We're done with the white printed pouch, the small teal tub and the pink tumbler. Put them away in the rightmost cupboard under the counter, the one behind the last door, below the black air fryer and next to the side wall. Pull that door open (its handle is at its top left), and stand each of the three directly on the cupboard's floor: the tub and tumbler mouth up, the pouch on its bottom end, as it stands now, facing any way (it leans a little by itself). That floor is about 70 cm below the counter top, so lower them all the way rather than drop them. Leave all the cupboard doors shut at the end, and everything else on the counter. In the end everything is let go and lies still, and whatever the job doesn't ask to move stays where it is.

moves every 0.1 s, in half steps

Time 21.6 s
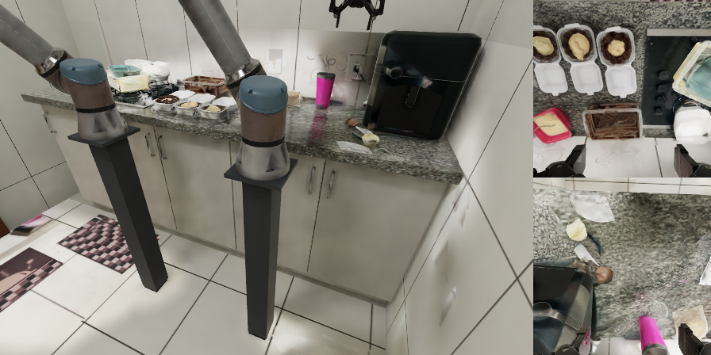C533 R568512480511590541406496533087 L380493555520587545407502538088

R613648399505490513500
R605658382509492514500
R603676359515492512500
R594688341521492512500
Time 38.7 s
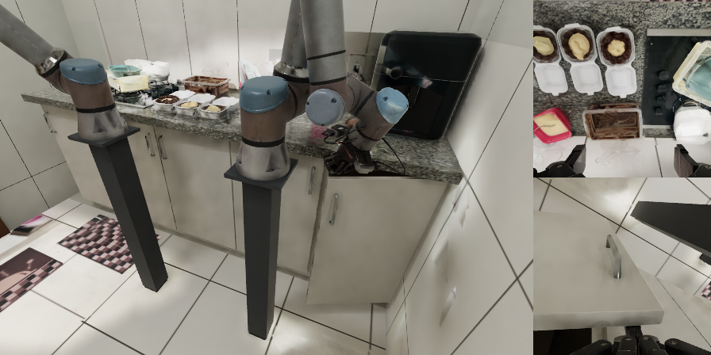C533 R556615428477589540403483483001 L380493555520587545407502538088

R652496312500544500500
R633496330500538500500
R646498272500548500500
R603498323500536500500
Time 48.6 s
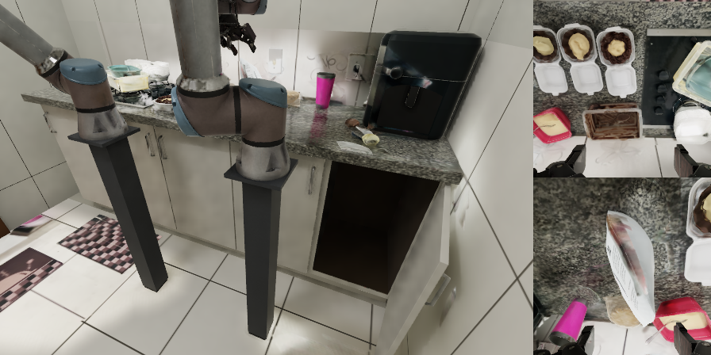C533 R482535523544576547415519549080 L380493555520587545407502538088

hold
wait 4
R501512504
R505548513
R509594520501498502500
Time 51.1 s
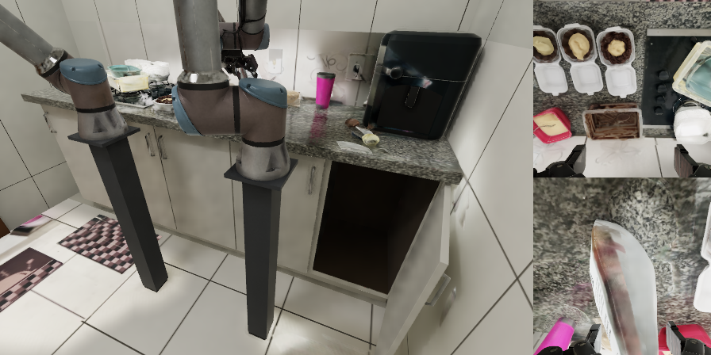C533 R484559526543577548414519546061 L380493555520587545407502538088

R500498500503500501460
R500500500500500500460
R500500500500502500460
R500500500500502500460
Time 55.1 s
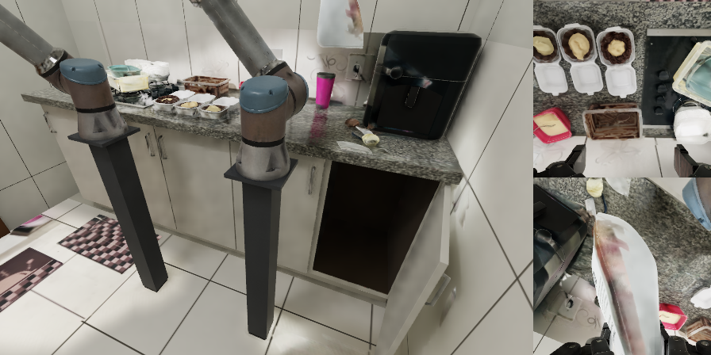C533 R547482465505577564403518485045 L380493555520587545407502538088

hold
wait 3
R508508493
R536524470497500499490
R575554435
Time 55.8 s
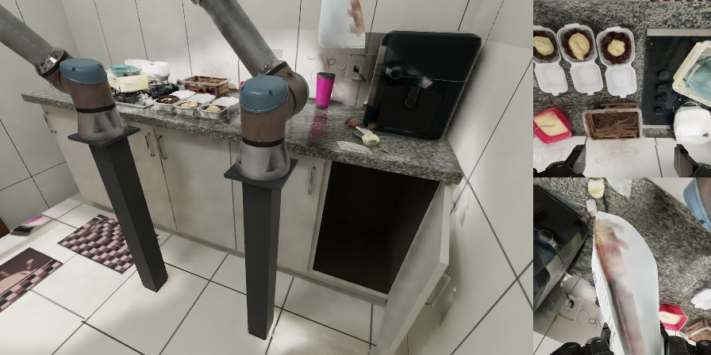C533 R549483464505577564403519485045 L380493555520587545407502538088

R616594389494500500490
R649636339492500501490
R623620361492500501490
R627654326492500501490
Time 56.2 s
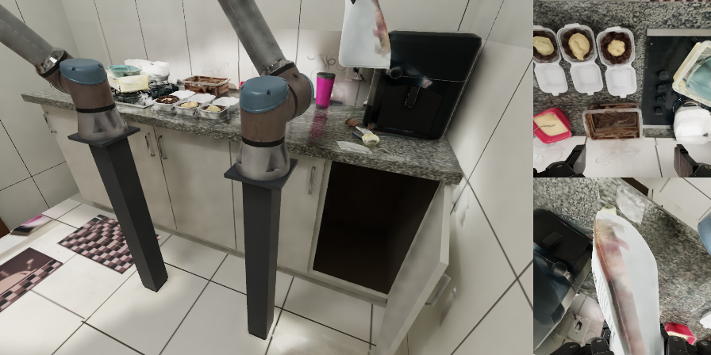C533 R564495449505579562403518485045 L380493555520587545407502538088

R619692292492498501490
R592662327494498500490
R580704295494498502490
R548656349
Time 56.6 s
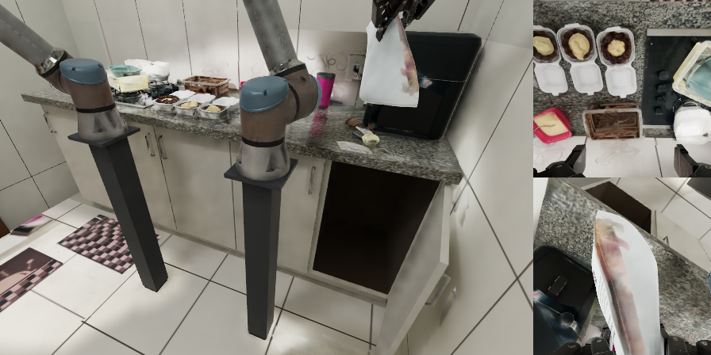C533 R577516426504580559403518483045 L380493555520587545407502538088

R533698318
R516654365
R498700337499496503490
R468738327
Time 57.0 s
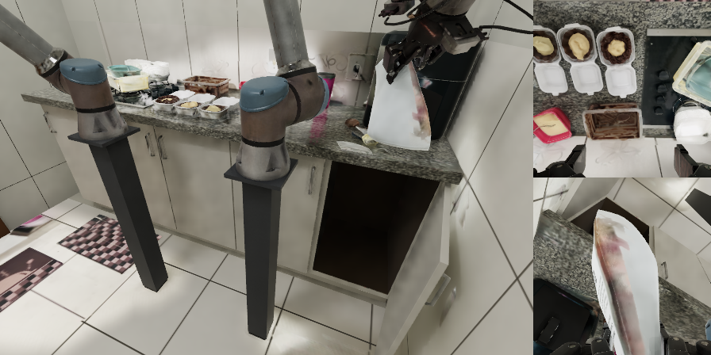C533 R580537407504581559403517483045 L380493555520587545407502538088

R465698360
R437724363503494501490
R409734382505494502490
R421686414504494501490
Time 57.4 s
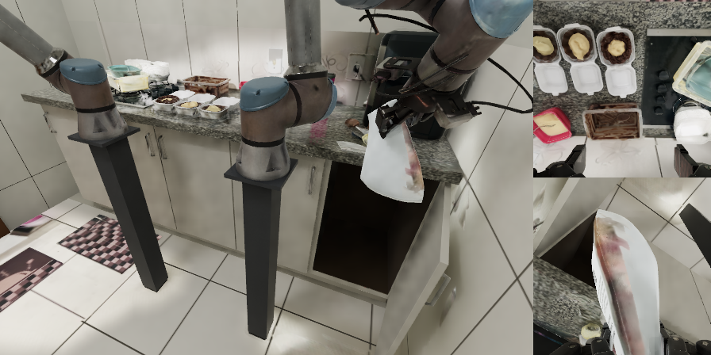C533 R574564389502581559403516481045 L380493555520587545407502538088

R403692430506494500490
R392684453508494499490
R384678473510494499490
R386662490510494499490
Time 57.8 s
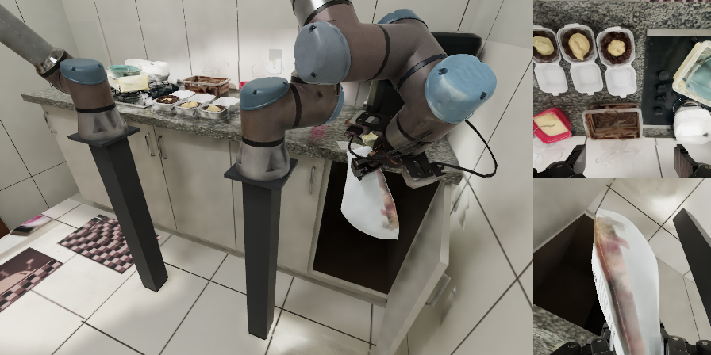C533 R562586382500579561404517479045 L380493555520587545407502538088

R400632506510496499490
R426594512508496497490
R452560513506498498490
R472534510
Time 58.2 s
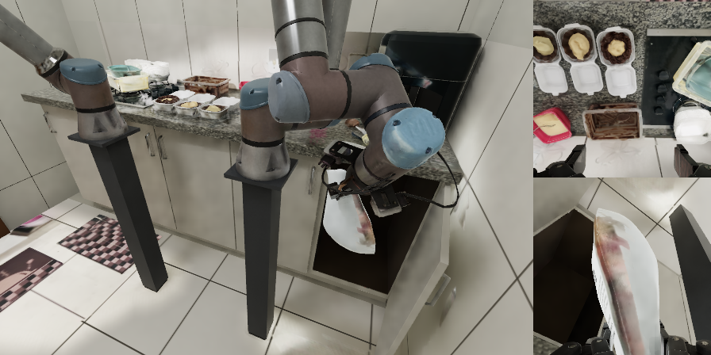C533 R552599382500577564404518478045 L380493555520587545407502538088

R486516507
R491508505
R495504504
R497502503
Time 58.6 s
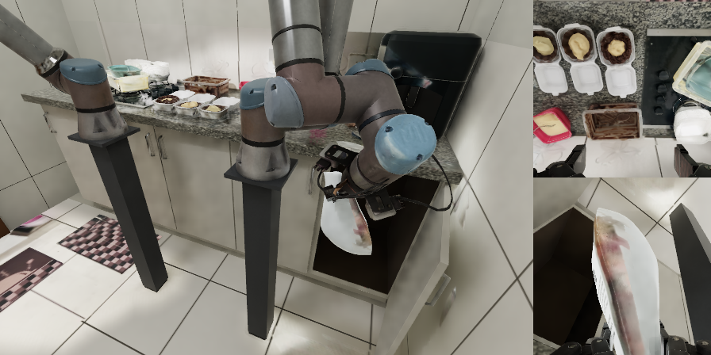C533 R551601382500577564404519478045 L380493555520587545407502538088

hold
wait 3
R506504500
R521518499498498501490
R544540499498496501490
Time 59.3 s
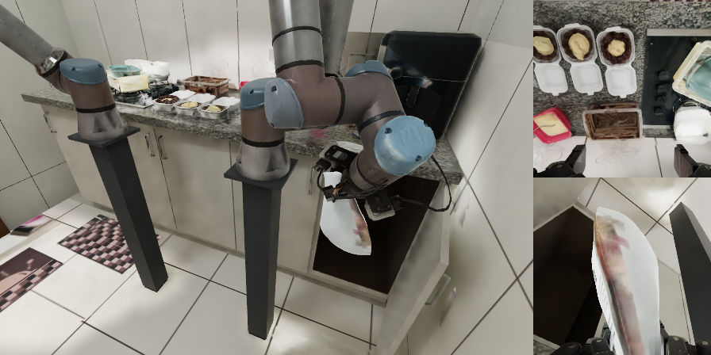C533 R551602383500576564404519478045 L380493555520587545407502538088

R575568503496494501490
R605598516494490500490
R630628537494488500490
R647656569494486500490
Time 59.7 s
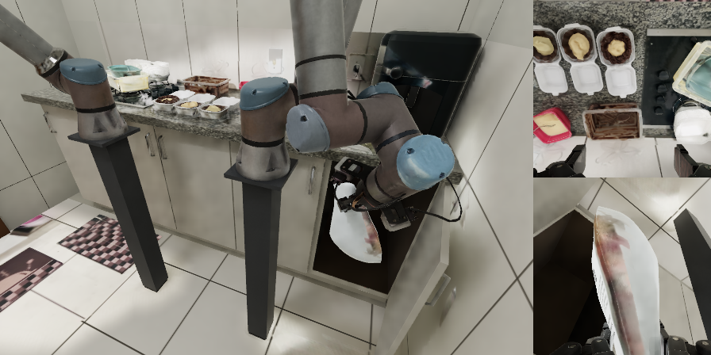C533 R562612384497578563405518474045 L380493555520587545407502538088

R654680605496486499490
R620646593497488499490
R610658624499488498490
R595666655501486497490
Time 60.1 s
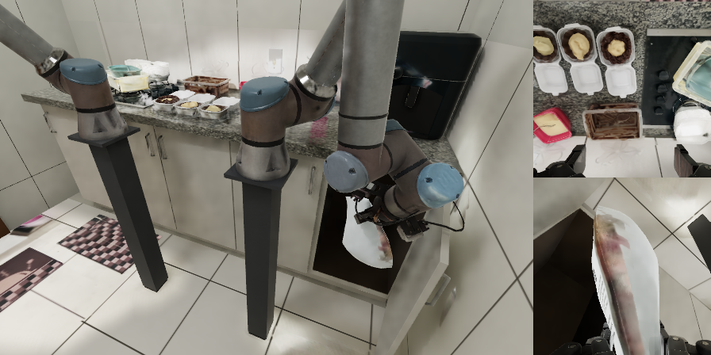C533 R578631396494579561407517468045 L380493555520587545407502538088

R580682688502486499490
R556646658502488499490
R536646672504488499490
R513638676504488501490
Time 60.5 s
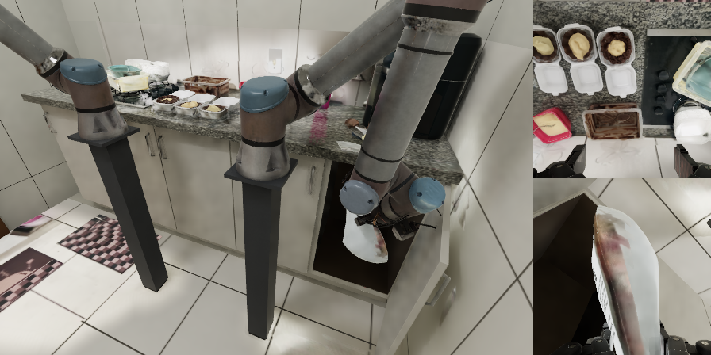C533 R586651416491578562409518464045 L380493555520587545407502538088

R495632678504488501490
R484618663504488501490
R478592629504490501490
R482560587504494499490
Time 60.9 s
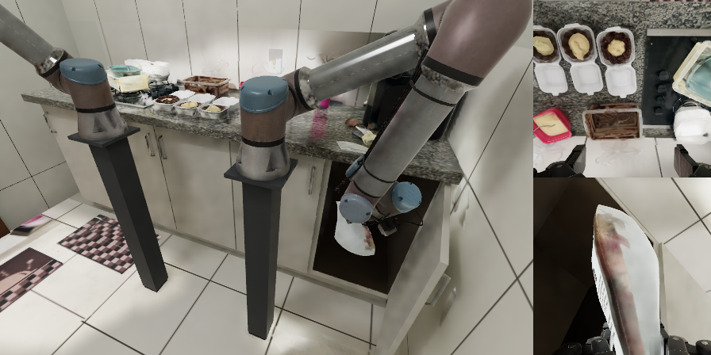C533 R585665435487577563410518460044 L380493555520587545407502538088

R488536551
R495518527
R498508513
R500504506
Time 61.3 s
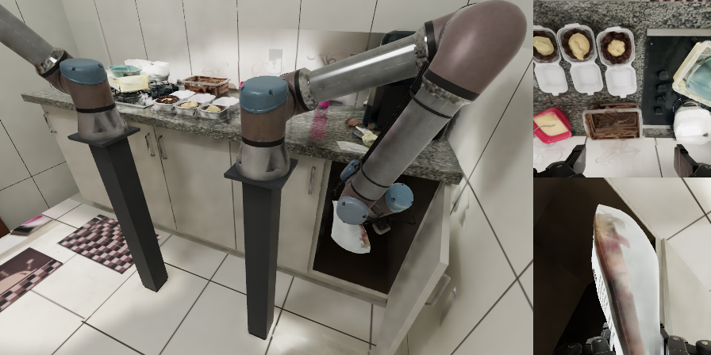C533 R584668440487576563411519459044 L380493555520587545407502538088

hold
hold
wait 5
R504506501
R517526505498498501490
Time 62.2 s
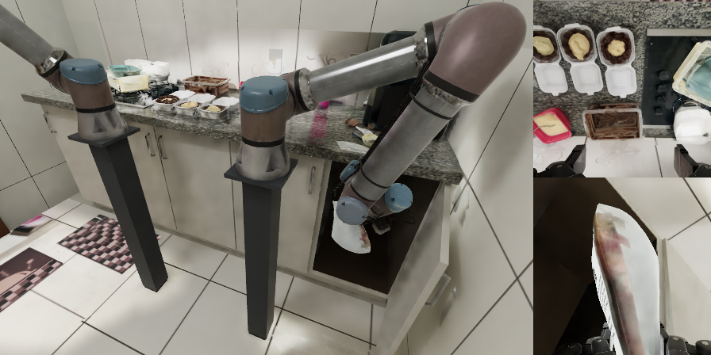C533 R584668440488577563411519459044 L380493555520587545407502538088

R534554513498494501490
R554588527499490503490
R571624545500486500490
R584654564500484500490
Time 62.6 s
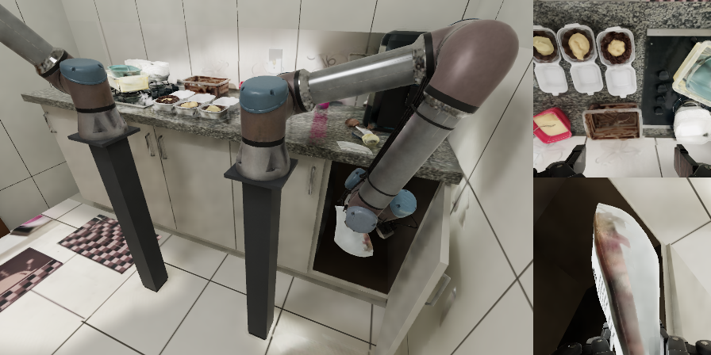C533 R590678443485577562412519456044 L380493555520587545407502538088

R589678583500482500490
R587694603500480500490
R579702621500478500490
R566704633501478502490
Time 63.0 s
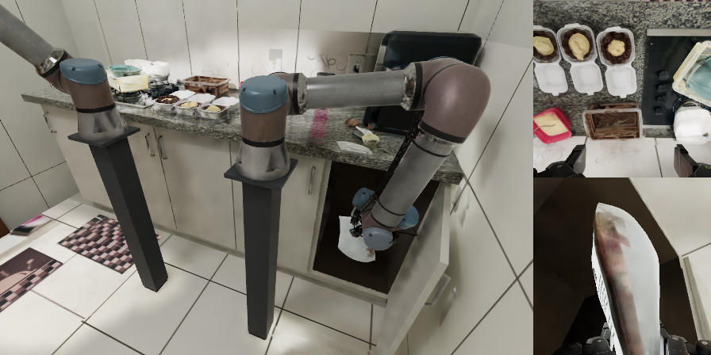C533 R601700454480577561416519449044 L380493555520587545407502538088

R551696639501478502490
R534682639501480502490
R518658629501482502490
R507630610500484500490
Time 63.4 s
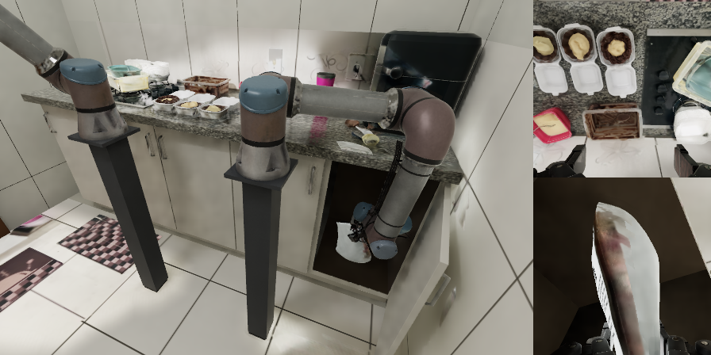C533 R606722470475577559421519442044 L380493555520587545407502538088

R500596583500488500490
R498562554500492500490
R496536531
R497518516
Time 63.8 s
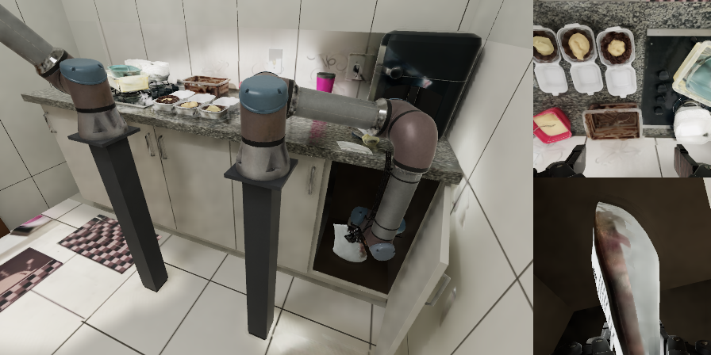C533 R607731478472577558423519439044 L380493555520587545407502538088

R498508507
R498504505
R497502503
R498502501
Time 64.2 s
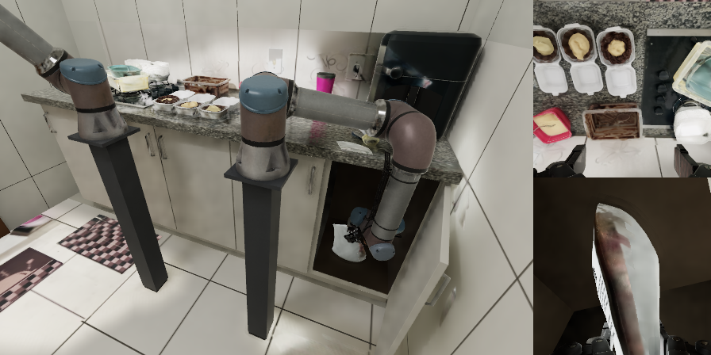C533 R607732478472577558424519438044 L380493555520587545407502538088

hold
hold
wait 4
R500502500500500500520
R500504500500500500520
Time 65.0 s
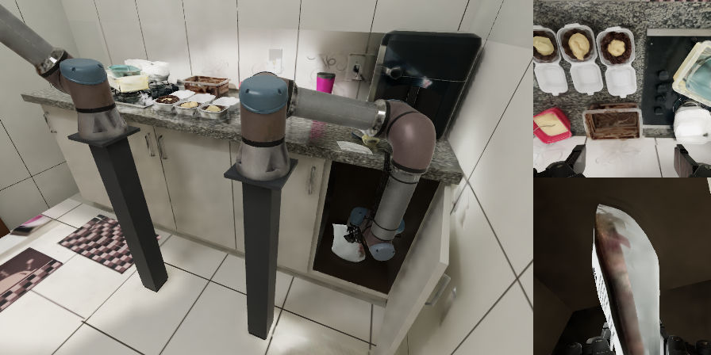C533 R606732478472577558424519438044 L380493555520587545407502538088

R500504500500500500520
R500504500500500500520
R500502500500500500517
hold
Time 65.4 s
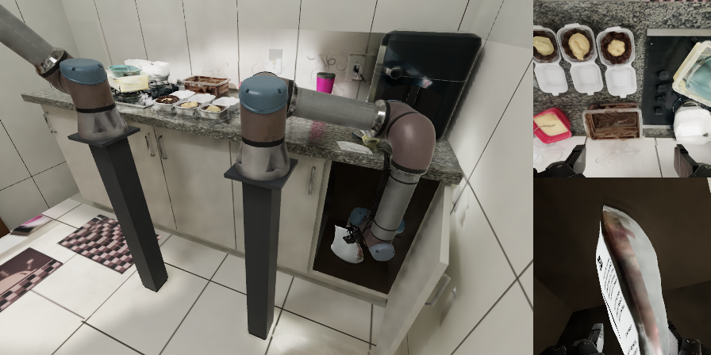C533 R606732478472577558424519438064 L380493555520587545407502538088

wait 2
R501484497
R503468497
R506434492
R510402486
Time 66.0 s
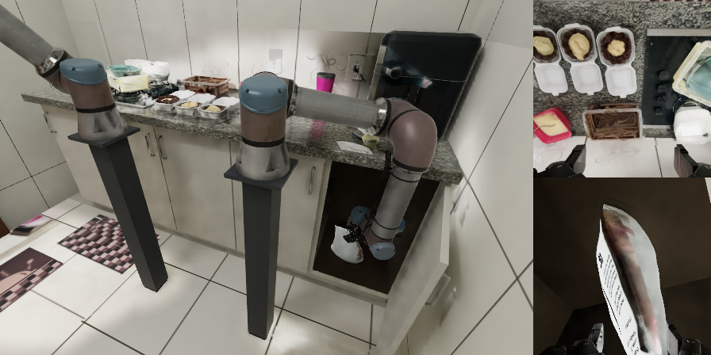C533 R606729478472577558423518438064 L380493555520587545407502538088

R511366477503504501500
R509340467504508501500
R497328444510518503500
R496364453510516503500
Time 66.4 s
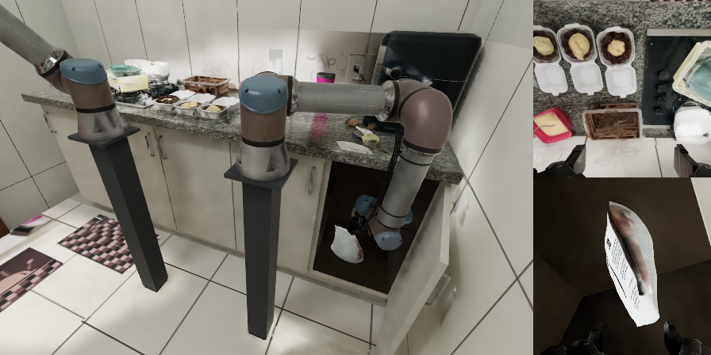C533 R607712474473575560421519441064 L380493555520587545407502538088

R485366435512522504500
R475370418512524504500
R465364400512528504500
R471392417508522504500
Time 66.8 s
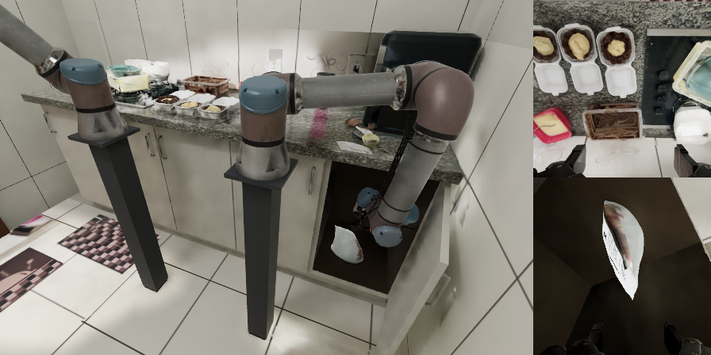C533 R604697465477572566416520450064 L380493555520587545407502538088

R463390409507524502500
R459386402505524502500
R452376390505526502500
R462400410504520501500
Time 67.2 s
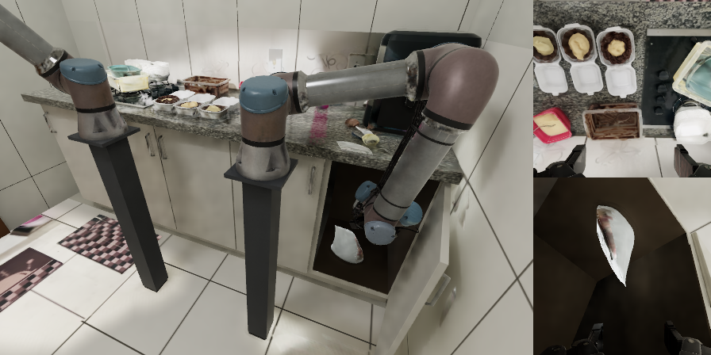C533 R599684453483570570411520459064 L380493555520587545407502538088

R458394405503520501500
R455386403503522501500
R450372395501524502500
R459396415501518502500
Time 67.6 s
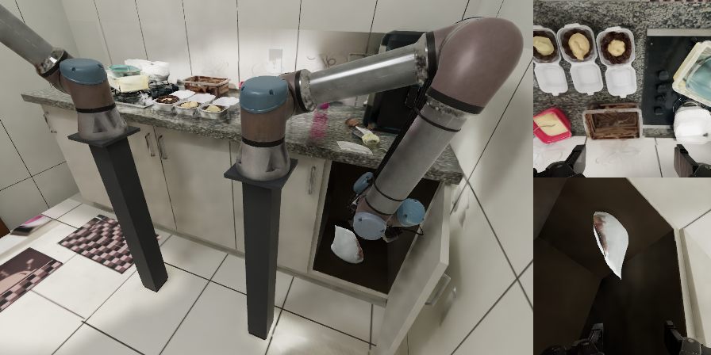C533 R594671441489569572407519468064 L380493555520587545407502538088

R455386416498520501500
R453378415498520501500
R448360412496524499500
R459386432496520499500
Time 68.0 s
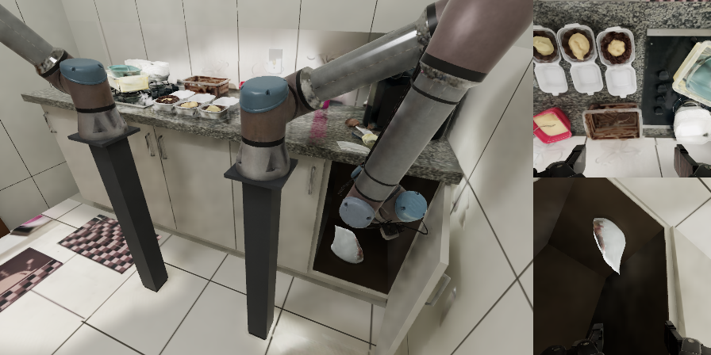C533 R590658432494569572405519474064 L380493555520587545407502538088

R457376433494522500500
R456364441492522501472
R452344443490524501472
R450326454488526502472
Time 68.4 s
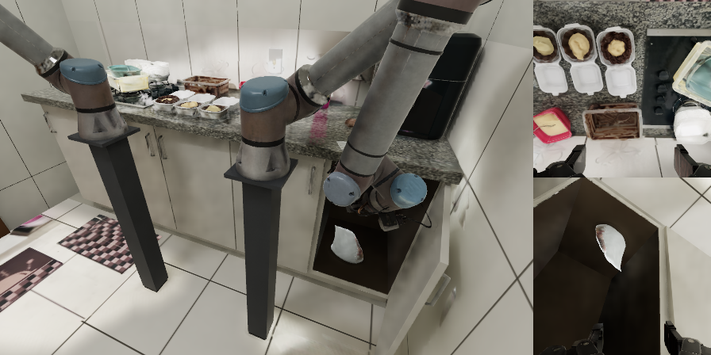C533 R584640423502572570403518484058 L380493555520587545407502538088

R461364469490522501490
R461358480488522502485
R463352498485524501500
R464334511484526502500
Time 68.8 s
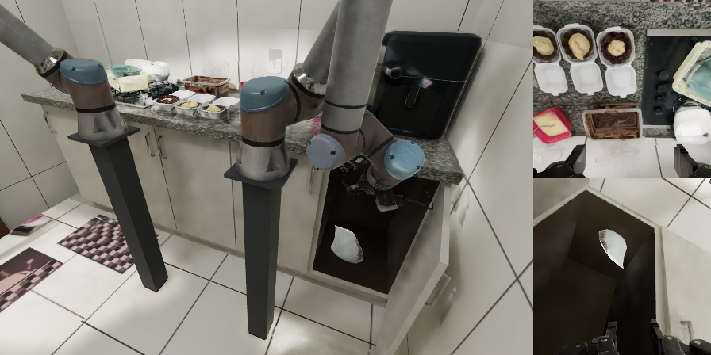C533 R579622420508575566402517493036 L380493555520587545407502538088

R465324532480526503500
R471364532484520502500
R474364545482520502500
R474364564482520502500
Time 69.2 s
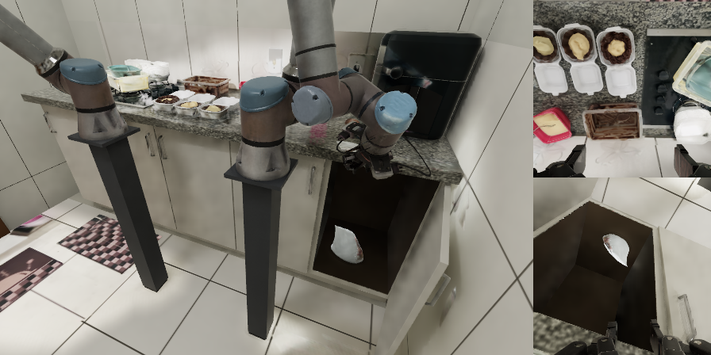C533 R576603423513580559401516501036 L380493555520587545407502538088

R476354581480522503500
R477348602478522504500
R481384585482518502500
R483384595482516502500
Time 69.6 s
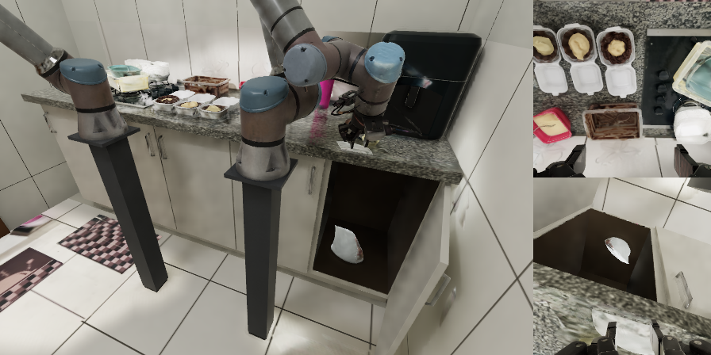C533 R574586433516585551401514508036 L380493555520587545407502538088

R486384605479516501500
R485376620477518502500
R488402598484514502500
R489402608484514502500
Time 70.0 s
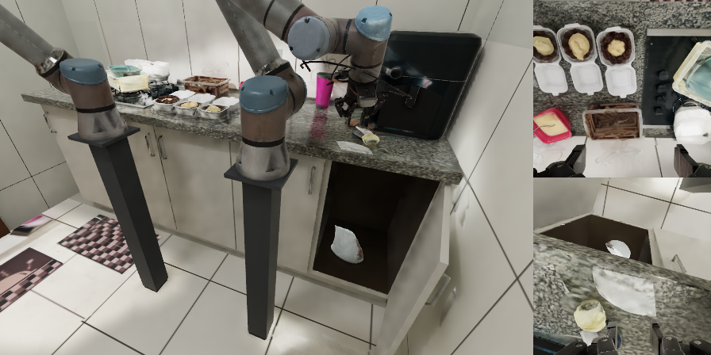C533 R572573446518589542402514513036 L380493555520587545407502538088

R490402614484514502500
R491408613484514502500
R492416609484512502500
R495440582487510500500
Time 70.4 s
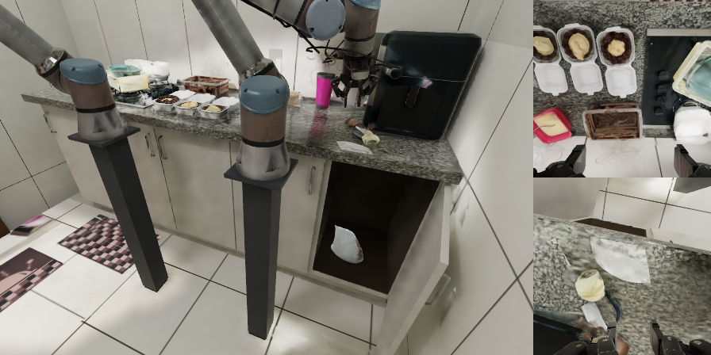C533 R571563458519592535403513518036 L380493555520587545407502538088

R496460554491506499500
R499478532
R499488515
R501494508
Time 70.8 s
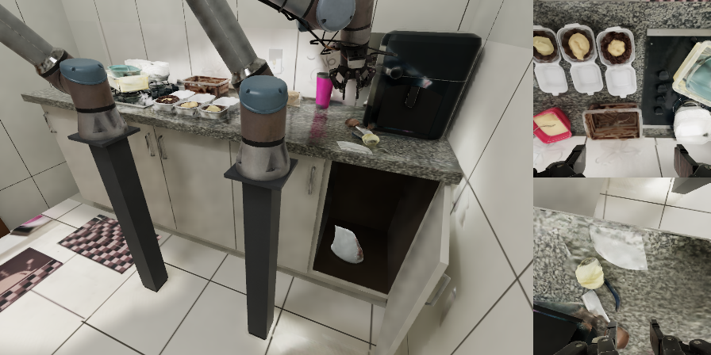C533 R571559463520593532403514519036 L380493555520587545407502538088

R499496504
hold
hold
hold
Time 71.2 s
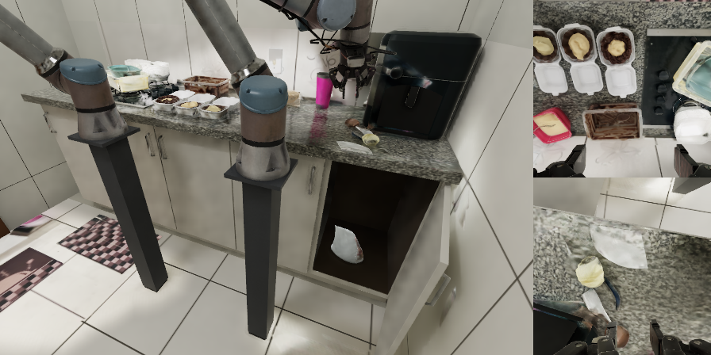C533 R571559464520593531403515519036 L380493555520587545407502538088

hold
R505496507
R517482530502498499500
R534464571504494501500
R549450625508492499500
R558440687511488500500
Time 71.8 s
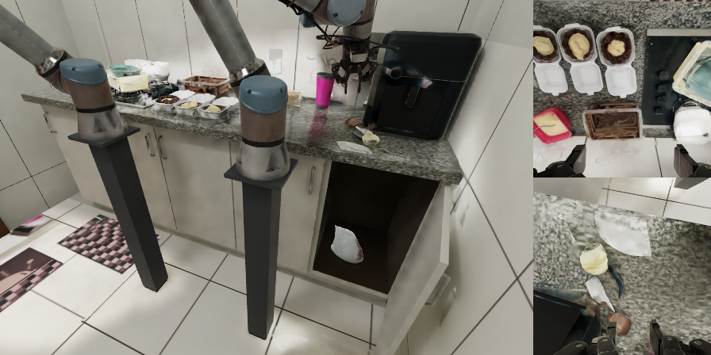C533 R574555471520592533403515518036 L380493555520587545407502538088

R555440750513486502500
R540456713511488500500
R521466758513486502500
R492482796514486504500
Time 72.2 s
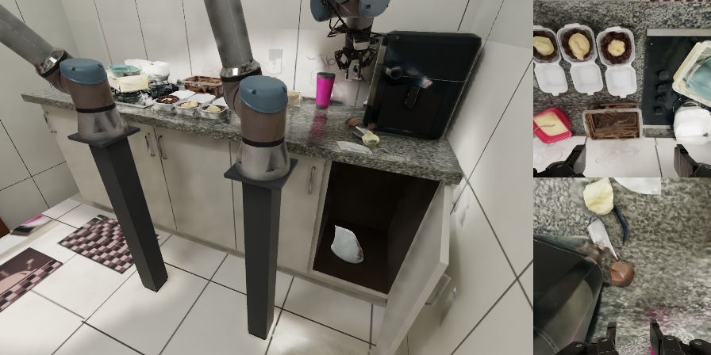C533 R580549499518590539402514513036 L380493555520587545407502538088

R484492743512488504500
R455506779515486505500
R457510706510490505500
R428520734513488506500
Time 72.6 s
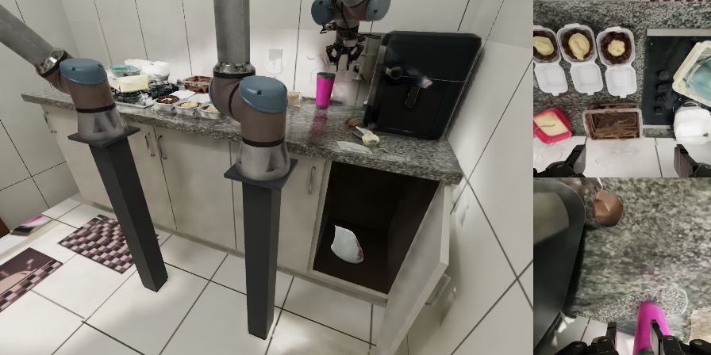C533 R577548530514588545401511509036 L380493555520587545407502538088

R405530742513488508500
R418526693511492507500
R409532681509492507500
R424528637506494506500
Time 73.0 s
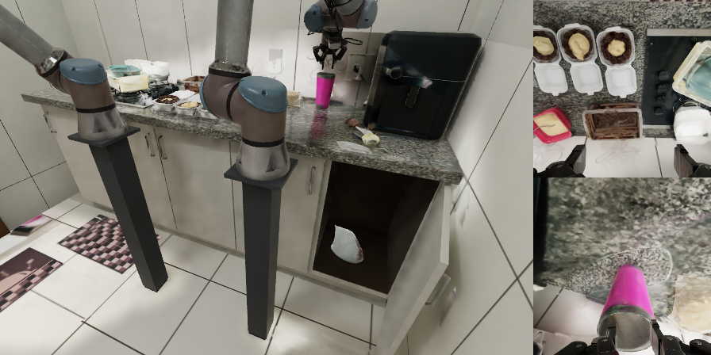C533 R567551554510586550400508505036 L380493555520587545407502538088

R443522597503496503500
R464514560
R480510533
R491506516
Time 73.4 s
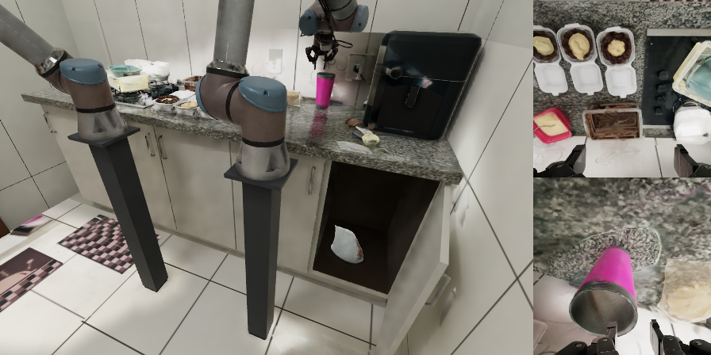C533 R562552563508586551400507504036 L380493555520587545407502538088

R496504508
R499504503
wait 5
R501524504
R503568514
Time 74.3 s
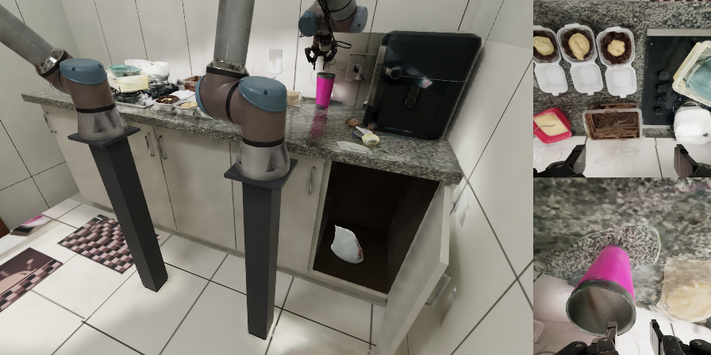C533 R561554564508586551400507504036 L380493555520587545407502538088

R502590516
R501580515
R497558510
R498534505
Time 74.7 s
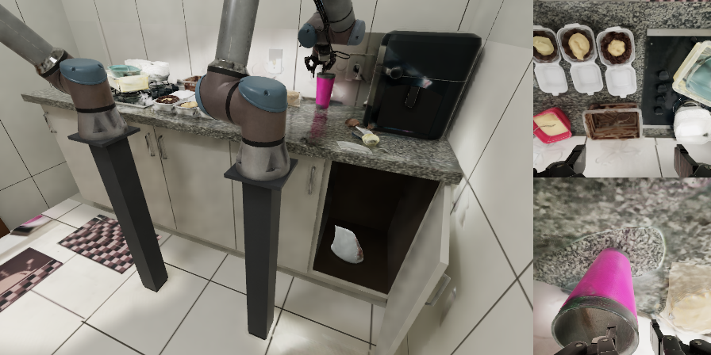C533 R562563566508586551400507504036 L380493555520587545407502538088

R497518503
R498510501
R498506501
hold
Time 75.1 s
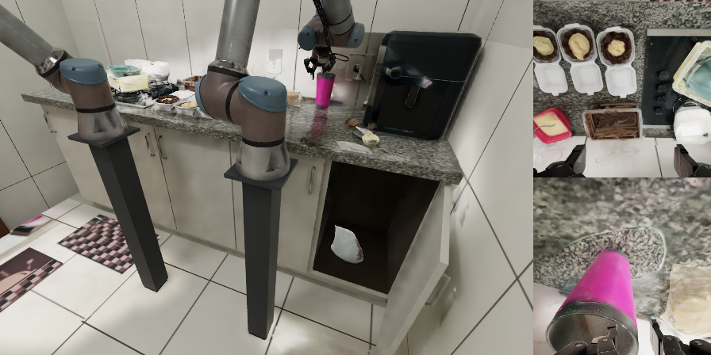C533 R562564567508586551400507504036 L380493555520587545407502538088

hold
hold
hold
hold
R500498500500500500464
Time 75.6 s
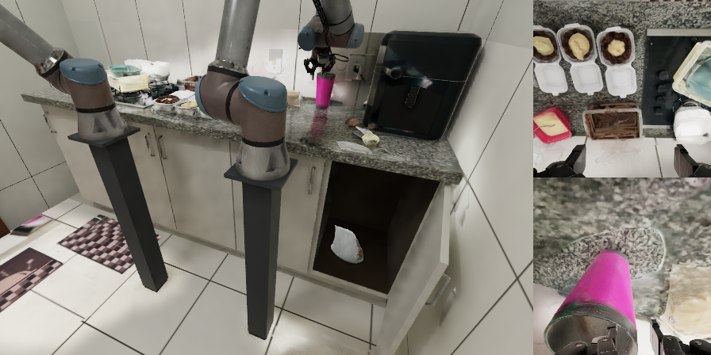C533 R561565567508586551400507504036 L380493555520587545407502538088

R500498500500500500464
R500498500500500500464
hold
R500498500500500500477
